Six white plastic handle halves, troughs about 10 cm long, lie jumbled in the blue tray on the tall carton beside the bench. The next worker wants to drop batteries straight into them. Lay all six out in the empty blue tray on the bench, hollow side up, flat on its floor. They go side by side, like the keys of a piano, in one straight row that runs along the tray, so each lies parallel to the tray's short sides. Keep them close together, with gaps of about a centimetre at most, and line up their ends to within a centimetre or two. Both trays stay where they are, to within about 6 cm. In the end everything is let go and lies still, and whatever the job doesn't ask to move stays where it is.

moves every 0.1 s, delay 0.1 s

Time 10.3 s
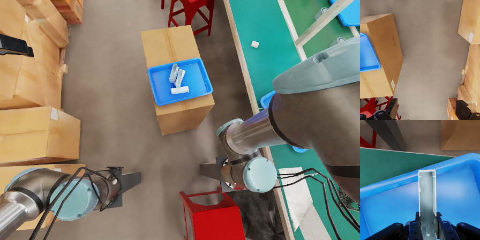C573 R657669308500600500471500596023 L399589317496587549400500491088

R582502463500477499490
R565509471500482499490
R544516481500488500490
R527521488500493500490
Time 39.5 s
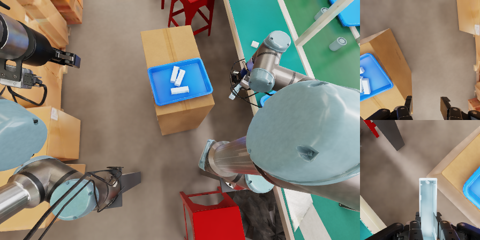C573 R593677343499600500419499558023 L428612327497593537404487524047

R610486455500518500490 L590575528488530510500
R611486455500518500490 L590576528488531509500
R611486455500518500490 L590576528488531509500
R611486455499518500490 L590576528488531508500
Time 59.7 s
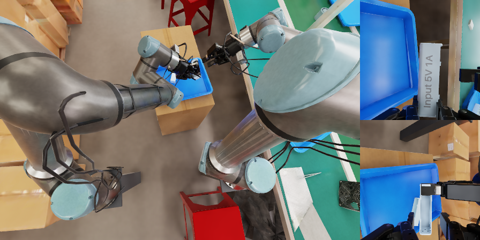C573 R537661370430571491430429492044 L531672358570571508570429509027

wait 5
R500502500500501502500
R498504500500501503500
R493509499500502505500
R489515498500502506500
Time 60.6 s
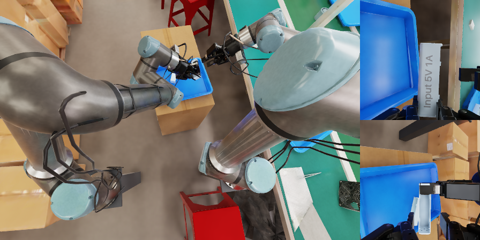C573 R537661370429570491431428492044 L531672358570571508570430509027

R480522497500502505500
R472529496500501503500
R470529496
R471527496
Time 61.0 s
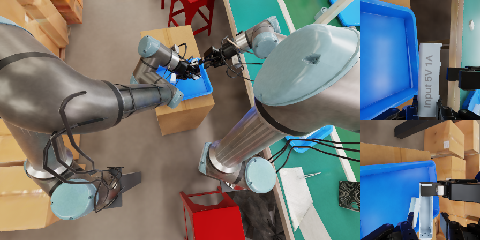C573 R531667370426567493433426493044 L531672358570571508570430509027

R478520497
R485514497
R491508498
R495505498
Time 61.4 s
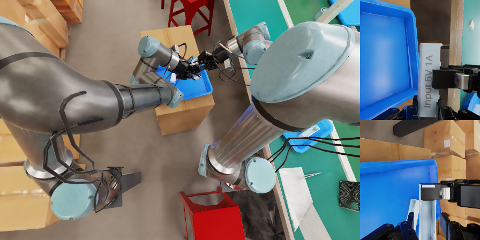C573 R527671369426567493434426492044 L531672358570571508570430509027

R497503499499500500460
R498502499499500500460
R499501499499500500460
hold
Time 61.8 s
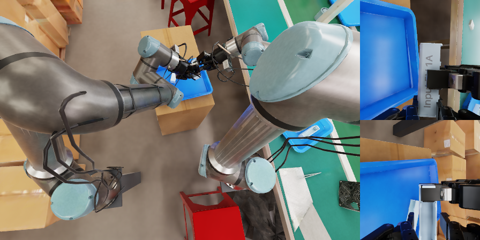C573 R526672369426567492434426493030 L531672358570571508570430509027

R500500499500500500471
R500500499500500500477
R500500499500500500477 L500500500500500500520
R500500499500500500477 L500500500500500500520
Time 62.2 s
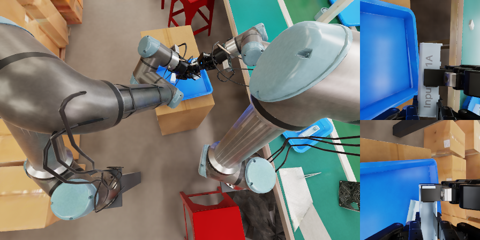C573 R526672369426567492434426493023 L531672358570571508570429509027

L498498500500500500520
L496496499500500500520
R502499501 L490490499500500500514
R505498501 L485486498
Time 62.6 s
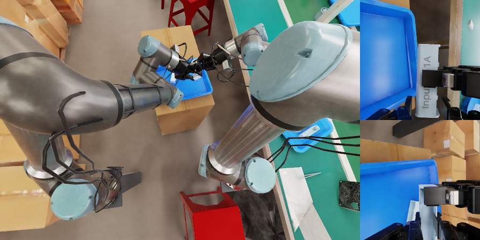C573 R526672369426567492434426493023 L530671358570571509570429509047

R514497503 L477485500501501503500
R523495504 L471485502501502507500
R537493505500501499490 L464497509502505516500
R549491504499502498490 L458509516503507525500
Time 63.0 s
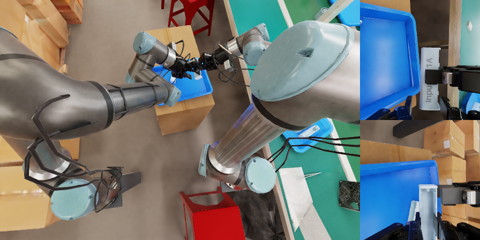C573 R529671369426567492434426493023 L525667358568573508573432508047

R565491498496505494490 L453524525503511535500
R577491492493508491490 L449536531503514542500
R590493482489514485490 L447543534501516547500
R600495474486518481490 L446547536500518549500
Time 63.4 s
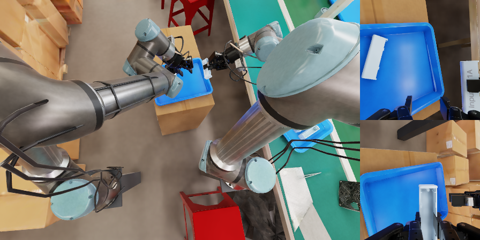C573 R548669367430571493428430501023 L513675365540592505592460497047

R608496467484522478490 L452547531499516545500
R612498462483524476490 L457544528498515540500
R614498460484526475490 L468539520498511529500
R615498459485528474490 L478534514498508520500
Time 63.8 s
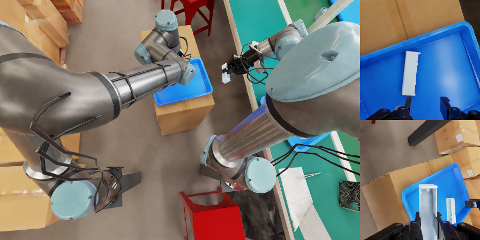C573 R571669360442581494420444521023 L503685372510599501599490487047

R616498459487529474490 L487528508498505512500
R616498459488530474490 L493524504499503507500
R617498459489531475490 L496517502499501503500
R617498459490531475490 L498512501
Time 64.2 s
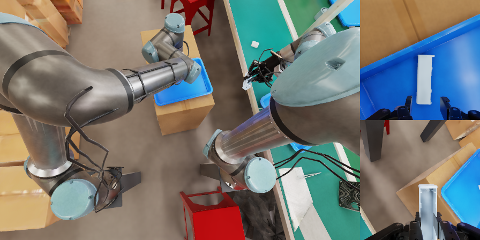C573 R598668351460591496418466546023 L500691374500600500599500483047

R617498459492532475490 L499508500
R617498459494532475490 L499505500
R615498459496532475490 L499503500
R613498459497532476490 L499503500
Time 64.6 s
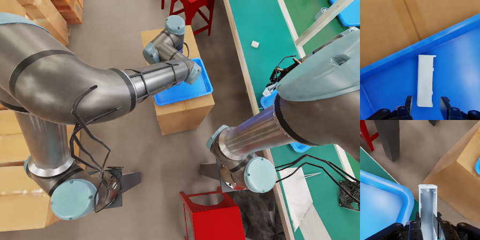C573 R629668340481598498430488570023 L500692374500600500598500483047

R599503464498528479490 L499502500
R585507469499525482490 L499502500
R561515477500518487490
R541522485500512491490
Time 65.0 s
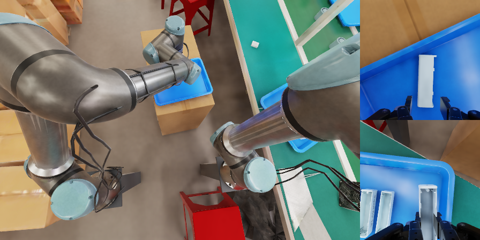C573 R650670332496600500445498584023 L500693374500600500599500483047

R524523491500507495490
R514523495500504497490
R507517497
R504512499
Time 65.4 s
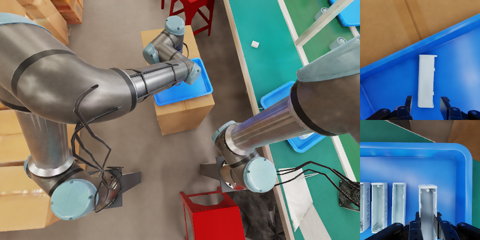C573 R654674331500600500449500586023 L500693374500600499599500483047

R503507499
R502504500
R502503500
R501502500
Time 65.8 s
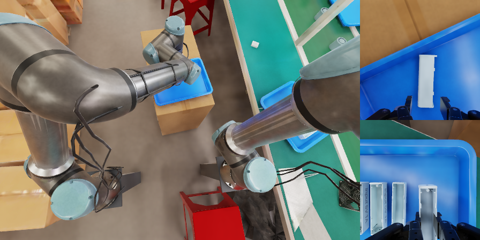C573 R655676331500600500449500586023 L500693374500600499599500483047

hold
hold
hold
hold
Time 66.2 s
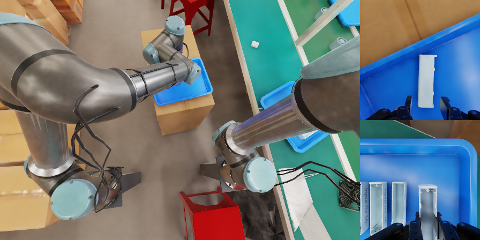C573 R655676331500600500449500586023 L500693374500600499599500483047

hold
R500500499 L500500500
R499502498 L501501500
R499506497 L501507501500501500500
R499511496 L501512501
R501520495 L501524501
R502528493 L501534500
R503531493 L500538500
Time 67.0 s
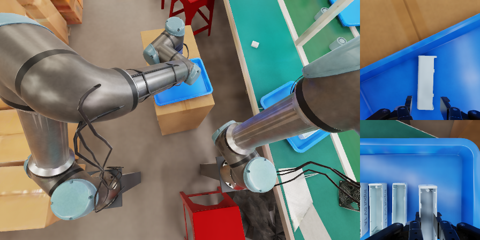C573 R655681329500600500449500586023 L500697374500600500598500482047

R503533493 L500539499
R503527494 L499531499
R502520496 L499523499
R501513497 L499515499
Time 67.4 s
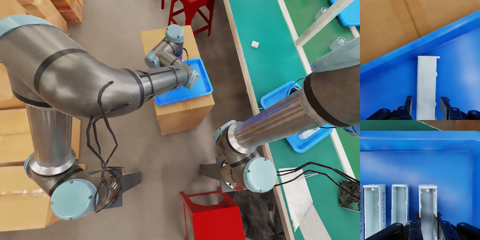C573 R656687328500600500449500586023 L500704375500600500598500482047

R501508498 L499509499
R501505499500500501514 L499506499500501501460
R500503500500500501508 L499504499500501501460
R500501500500500501508 L499503499500500501460
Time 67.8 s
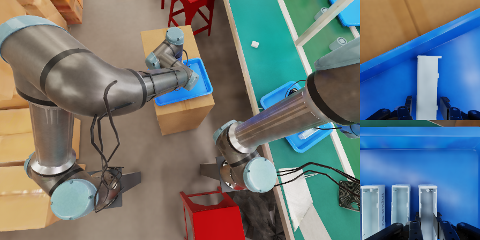C573 R656689327500600500450500586025 L500706374500600500598500482039

R500500501500500500508 L500502499
R500497501 L500501499500500500469
R500493501 L500501499500500500473
R500484501 L500497499500500500473
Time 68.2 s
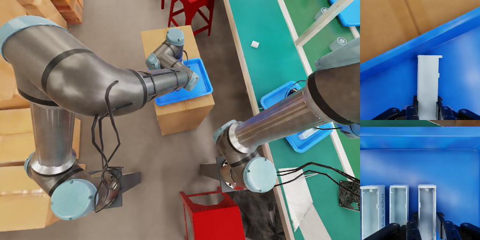C573 R656689327499600500450500586031 L500706374500600500598500482027

R500475501 L500494499500500500473
R494467503500498501500 L500484499
R487462506500496502500 L500475500
R466463513500490506500 L505463499500499496490
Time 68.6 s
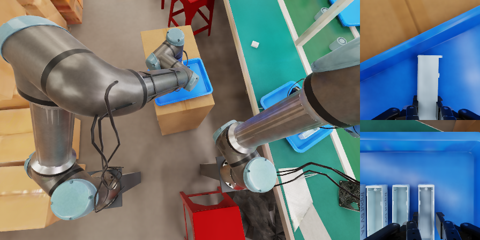C573 R655683328499600499449500586031 L500705374499600500598501482027

R448466521500485510500 L509455498501497493490
R426472529500479514500 L522450492502494484490
R409476535501475517500 L533448487502490476490
R398480539502472519513 L546447481502487465490
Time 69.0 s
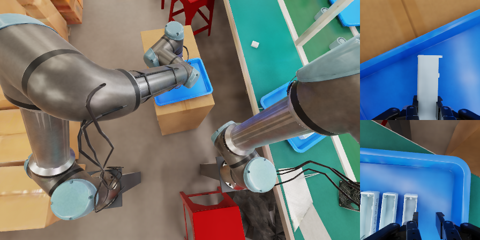C573 R642676333490600499438495579031 L503695373507600501599493485027

R391481541503470520513 L556446476501484458490
R388482541505470521513 L562445473500483453490
R387483542506469522513 L565444471498483450490
R386483542507470522500 L559449473497485455490
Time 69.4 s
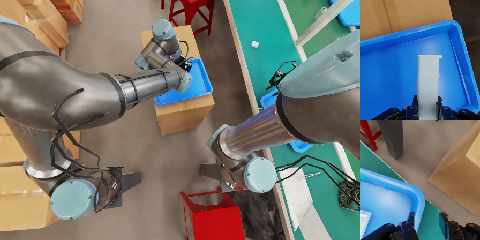C573 R613671344472596497422479558044 L519682366545589505589455499027

R386483542508470522500 L551454476496488459490
R385484542510471522500 L536465482497492470490
R385484542511471523500 L524476488498495479490
R385484542512472523500 L514485493499497488490
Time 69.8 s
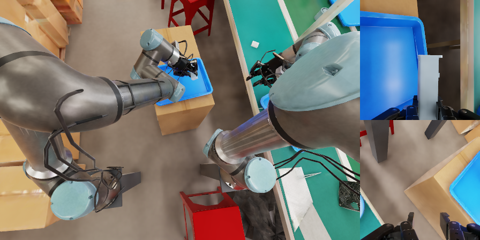C573 R586667354455589495416460536044 L529673361567574508573432507027

R385484542513472523500 L507491496499498494490
R386484542515473523500 L504495498499499497490
R387484541516474523500 L502497499
R397485537515477521500 L501498500
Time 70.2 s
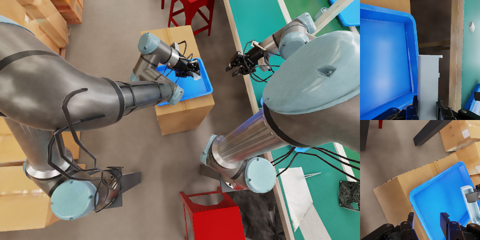C573 R562664363442581493419443514044 L530672361570571508571430509027

R408487533514480519500 L501498500
R430490525511485514500 L500498500
R450493518508490510500 L500498501
R469495511505494506500 L500498501
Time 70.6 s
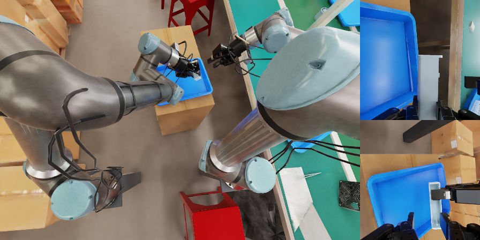C573 R540661371431572492428431495044 L530672361570571508571430509027

R482497506503496504500
R491498503502498502500
R495499502
R497499500
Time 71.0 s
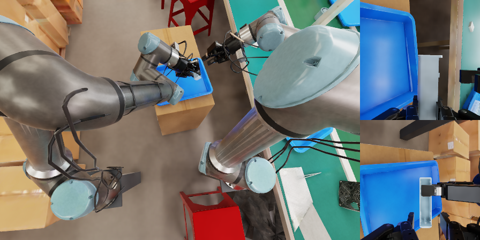C573 R537661372430571492430429492044 L530672361570571508570430509027

R498500500
hold
hold
hold
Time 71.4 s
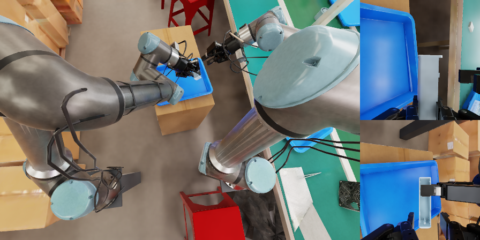C573 R537660373430571492430429491044 L530671361570571508570430509027

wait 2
R499502500
R498503500499500498500
R493508500
R488513499499499497500
R480522498
R473529497
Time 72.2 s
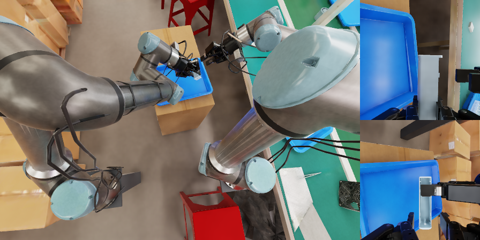C573 R535663373431572491429430491044 L530671361570571508570430509027

R472530496
R473529496
R480521497
R486515498
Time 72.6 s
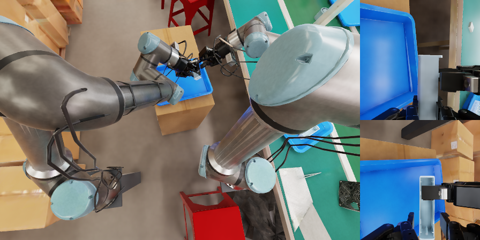C573 R528670372432572491428431491044 L530671361570571508570430509027

R492509499
R496505499
R498503499500500500460
R499501500500500500460
